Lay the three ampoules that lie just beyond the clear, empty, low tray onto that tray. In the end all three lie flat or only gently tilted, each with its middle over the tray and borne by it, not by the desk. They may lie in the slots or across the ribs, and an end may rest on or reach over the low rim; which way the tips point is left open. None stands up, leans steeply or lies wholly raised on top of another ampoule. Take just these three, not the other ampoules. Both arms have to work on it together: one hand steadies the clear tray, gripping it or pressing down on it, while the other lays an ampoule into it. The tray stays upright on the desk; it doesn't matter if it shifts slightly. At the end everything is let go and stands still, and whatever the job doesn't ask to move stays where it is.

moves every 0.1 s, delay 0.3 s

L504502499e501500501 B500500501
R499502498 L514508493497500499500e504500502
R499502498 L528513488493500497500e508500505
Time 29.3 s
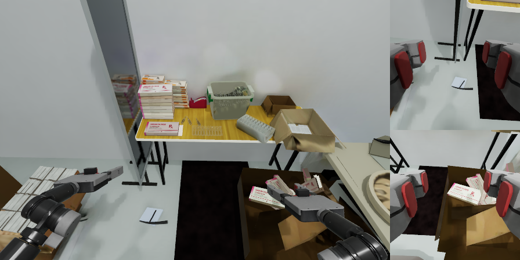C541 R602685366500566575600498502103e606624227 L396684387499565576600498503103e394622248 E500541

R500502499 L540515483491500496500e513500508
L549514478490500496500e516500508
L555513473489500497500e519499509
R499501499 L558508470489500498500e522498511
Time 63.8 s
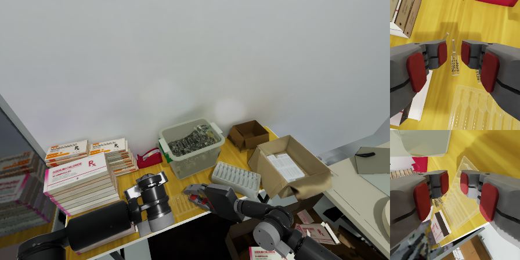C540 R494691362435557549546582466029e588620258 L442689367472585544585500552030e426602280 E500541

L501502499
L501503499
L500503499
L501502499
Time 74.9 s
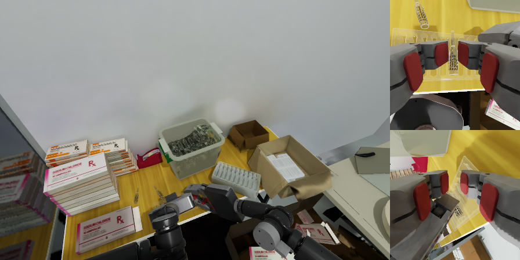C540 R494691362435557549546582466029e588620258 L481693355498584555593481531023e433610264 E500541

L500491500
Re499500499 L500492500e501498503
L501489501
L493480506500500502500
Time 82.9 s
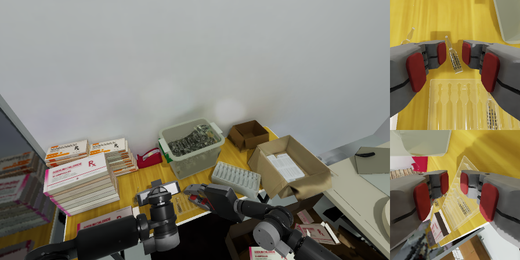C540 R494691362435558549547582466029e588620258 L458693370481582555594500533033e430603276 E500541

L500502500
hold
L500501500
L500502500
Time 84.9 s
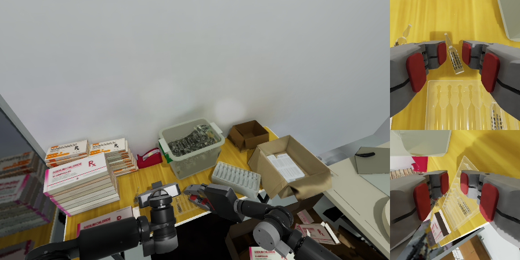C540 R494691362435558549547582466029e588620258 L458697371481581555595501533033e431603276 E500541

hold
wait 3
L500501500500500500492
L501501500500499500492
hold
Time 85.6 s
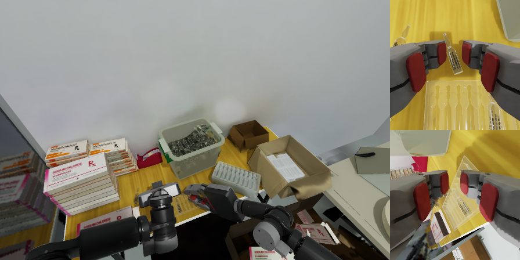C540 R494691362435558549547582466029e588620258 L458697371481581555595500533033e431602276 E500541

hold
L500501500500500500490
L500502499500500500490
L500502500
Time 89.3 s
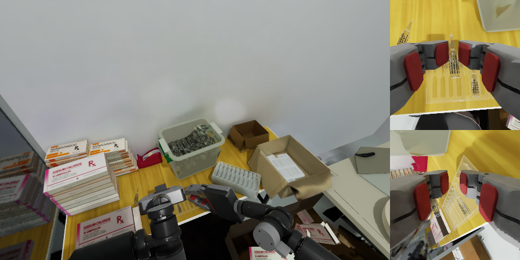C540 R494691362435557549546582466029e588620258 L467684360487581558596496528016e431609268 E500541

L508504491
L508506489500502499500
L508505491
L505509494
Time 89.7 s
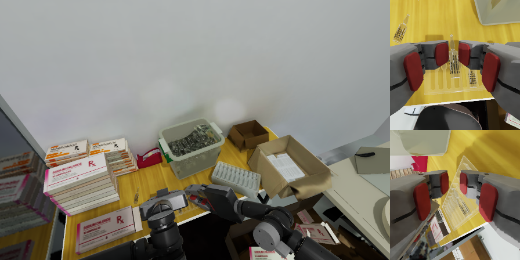C540 R494691362435557549546582466029e588620258 L470685356488581557596495526016e431611264 E500541

L503512497e503503491
L501511498e503503490
L500510498
L500508500
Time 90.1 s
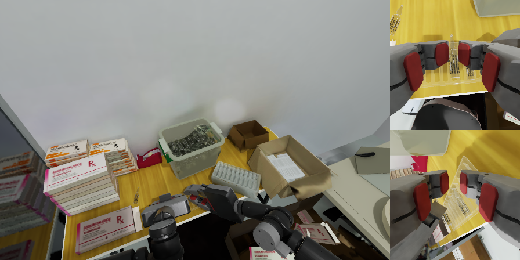C540 R494691362435557549546582466029e588620258 L473688353490581558597494525016e431612262 E500541

L500505500
L500503500
hold
hold
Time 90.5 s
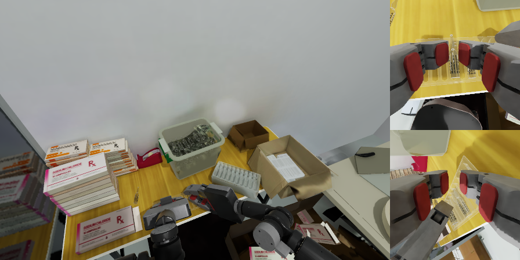C540 R494691362435557549546582466029e588620257 L473692353490581558597494524016e432612260 E500541

L500501500500500499510
L500501500500500499510
hold
L500499500
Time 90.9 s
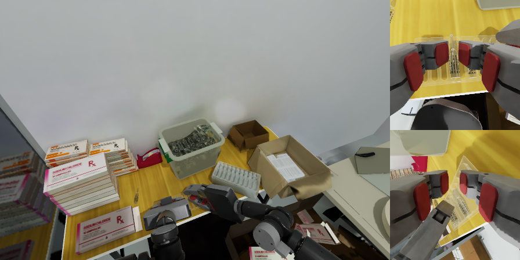C540 R494691362435557549546582466029e588620257 L473692353490581558597494524019e432612260 E500541

L500493500
L500488500e505500495
L500488500e505499495
L496490500
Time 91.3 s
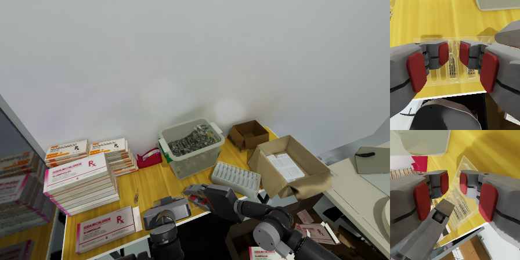C540 R494691362435557549546582466029e588620258 L473692353491581558597493525025e432613260 E500541

L492490502501499501500
L492489503
L491490502
L491490503
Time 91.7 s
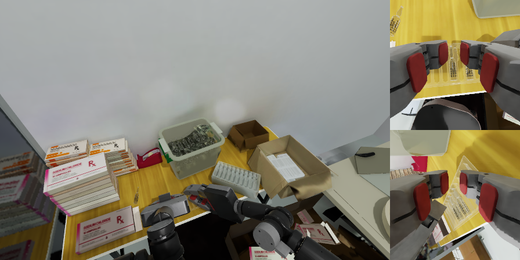C540 R494691362435557549546582466029e588620257 L471686353490581558597494525026e433613258 E500541

L494495502
L492499502501499501500
L488500503
L487500503500499501500
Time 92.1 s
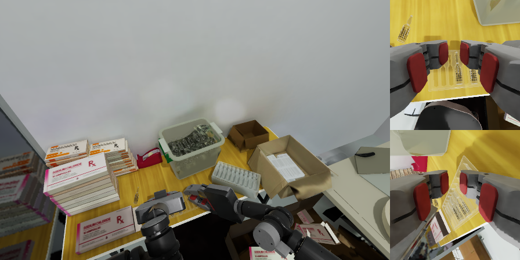C540 R494691362435557549546582466029e588620257 L468683354490580559597494525026e432614258 E500541

L486501503
L487500504501499501500
L486500504
L486501503500498501500
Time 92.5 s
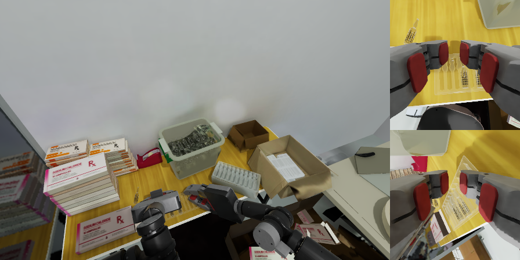C540 R494691362435557549546582466029e588620257 L464683355488580559596495526025e430615258 E500541

L489501503
L489500503
L487500503501499500506
L486500504
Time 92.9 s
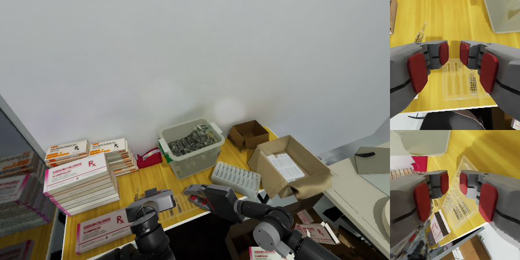C540 R494691362435557549546582466029e588620257 L458683356486580559596496528024e427616258 E500541

L486501503501499501500
L486501503
L486500504500499501500
L486500504
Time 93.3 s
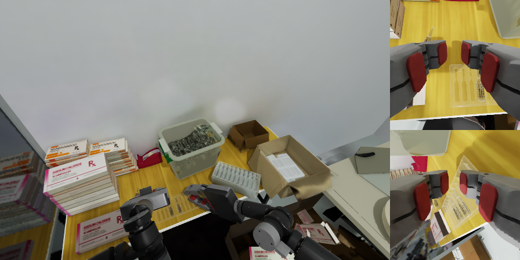C540 R494691362435557549546582466029e588620257 L452683358484579560595497530030e424617258 E500541

L490500503501499501500
L489500503
L488500503
L486501504501499501500
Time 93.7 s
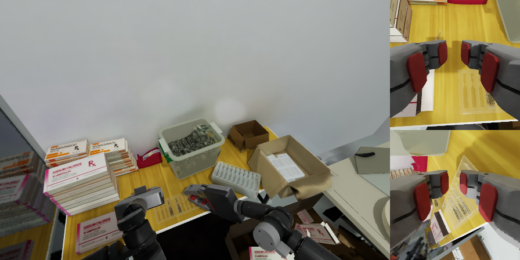C540 R494691362435557549546582466029e588620257 L446683360482578560595497531029e421618258 E500541

L487501504
L488500503500499501500
L489500503
L491500503501499500500
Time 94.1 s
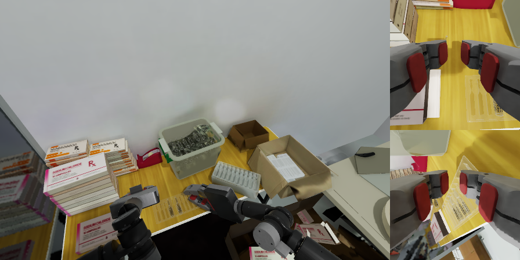C540 R494691362435557549546582466029e588620257 L442683361481577560595498532030e419619258 E500541

L494500501
L495502501
L495503502500499501500
L494503502
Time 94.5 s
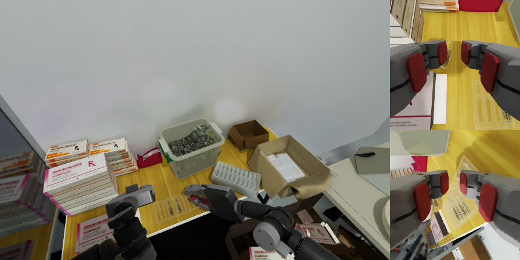C540 R494691362435557549546582466029e588620257 L438683362480577561594499533030e417619258 E500541

L495503501
L495503501
L495503501
L496502501
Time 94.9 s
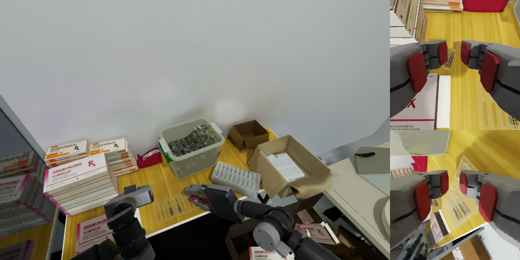C540 R494691362435557549546582466029e588620257 L435685362478577561594500534030e416620258 E500541

L496502501
L496502501
L497502501500499501500
hold
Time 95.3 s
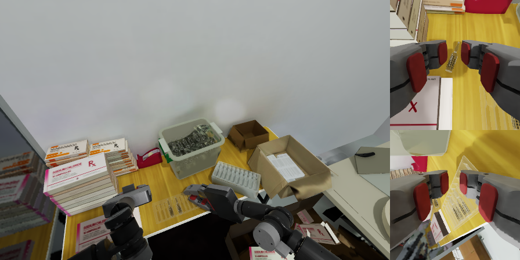C540 R494691362435557549546582466029e588620257 L433685363478576561594499534030e415620258 E500541

L499502500
L500502500
L500502500
L500502501
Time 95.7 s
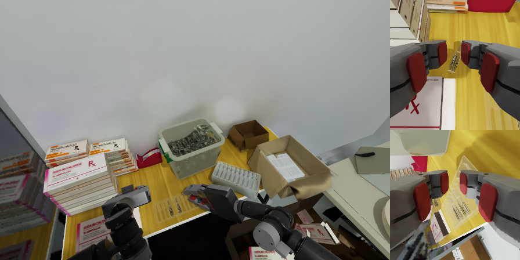C540 R494691362435557549546582466029e588620257 L432686363477576560594501535028e415620258 E500541

L500503500
L500503500
L500502500
L499502500
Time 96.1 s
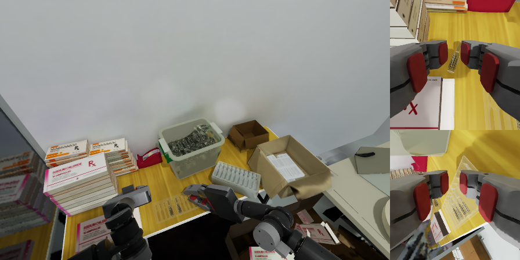C540 R494691362435557549546582466029e588620257 L432687363477576560594500535029e415620258 E500541

L500503500
L500502501
L500502501
L499502500
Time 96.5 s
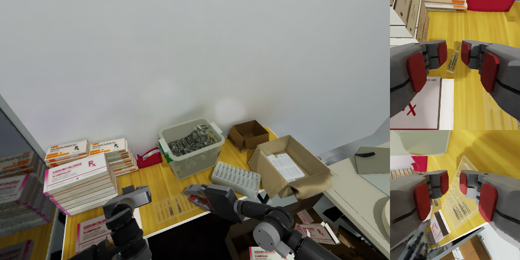C540 R494691362435557549546582466029e588620257 L433688364478576561594500535030e414620258 E500541

hold
hold
hold
hold
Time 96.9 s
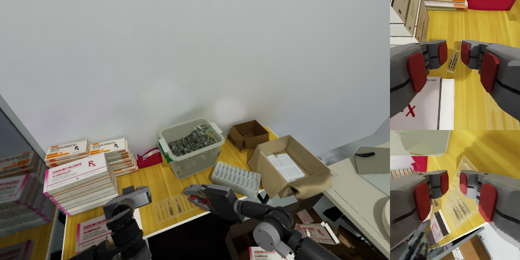C540 R494691362435557549546582466029e588620257 L432689364477576561594500535029e414620258 E500541

hold
hold
hold
hold
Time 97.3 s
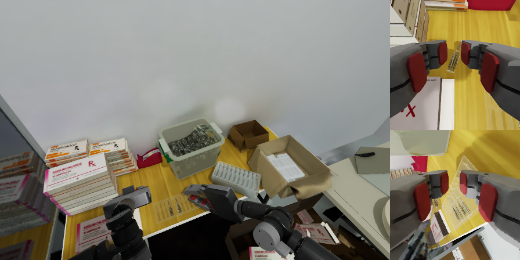C540 R494691362435557549546582466029e588620257 L432689364477576561594500535030e414620258 E500541

hold
hold
hold
hold
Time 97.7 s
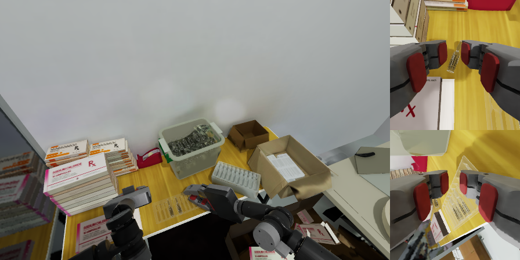C540 R494691362435557549546582466029e588620257 L432689364477576561594500535030e414620258 E500541

hold
hold
hold
hold
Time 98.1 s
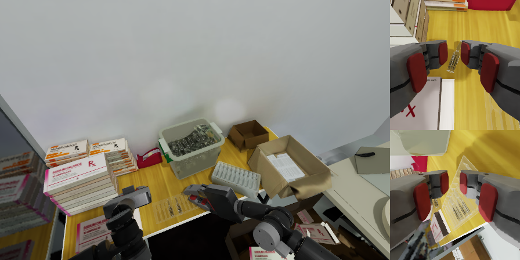C540 R494691362435557549546582466029e588620257 L432689364477576561594500535030e414620258 E500541

hold
hold
hold
hold
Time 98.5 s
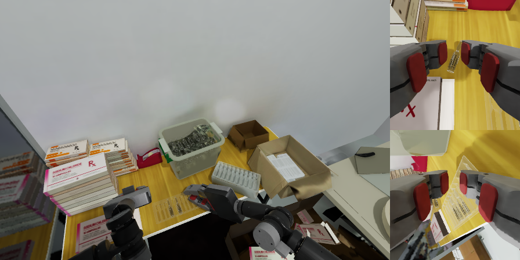C540 R494691362435557549546582466029e588620257 L432689364477576561594500535030e414620258 E500541

hold
hold
hold
hold
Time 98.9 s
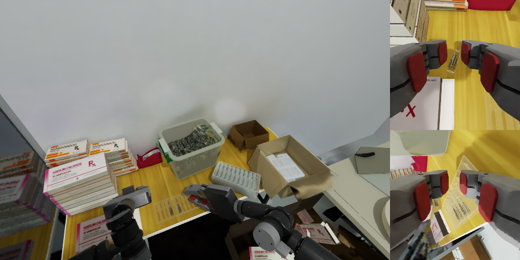C540 R494691362435557549546582466029e588620257 L432689364477576561594500535030e414620258 E500541

hold
hold
hold
hold
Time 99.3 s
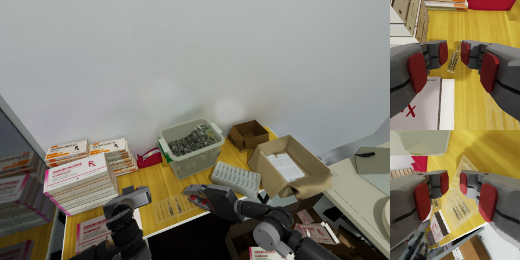C540 R494691362435557549546582466029e588620257 L432689364477576561594500535030e414620258 E500541

hold
hold
hold
hold
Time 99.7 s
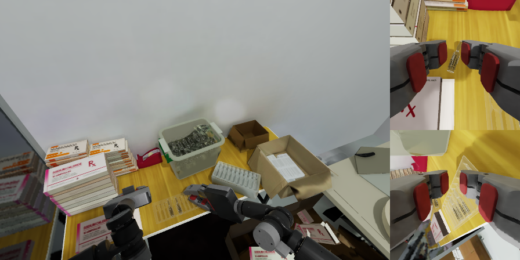C540 R494691362435557549546582466029e588620257 L432689364477576561594500535030e414620258 E500541

hold
hold
hold
hold
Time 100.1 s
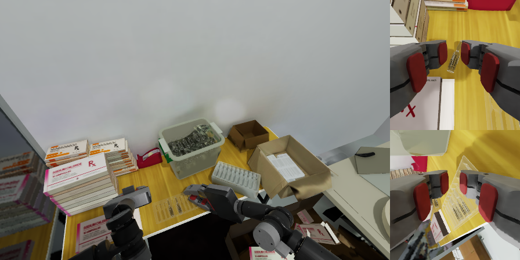C540 R494691362435557549546582466029e588620257 L432689364477576561594500535029e414620258 E500541

hold
hold
hold
hold
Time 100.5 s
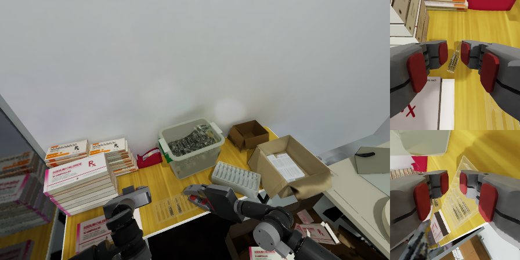C540 R494691362435557549546582466029e588620257 L432689364477576561594500535031e414620258 E500541

hold
hold
hold
hold
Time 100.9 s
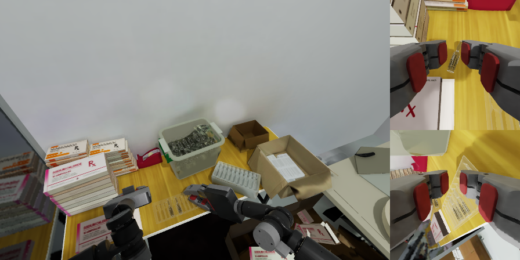C540 R494691362435557549546582466029e588620257 L432689364477576561594500535030e414620258 E500541

hold
hold
hold
hold
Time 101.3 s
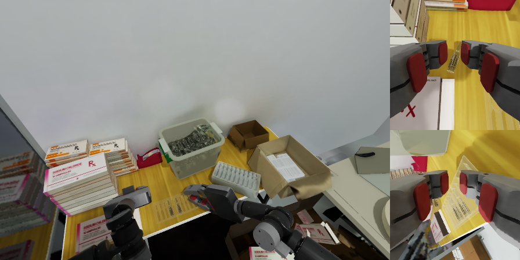C540 R494691362435557549546582466029e588620257 L432689364477576561594500535030e414620258 E500541

hold
hold
hold
hold
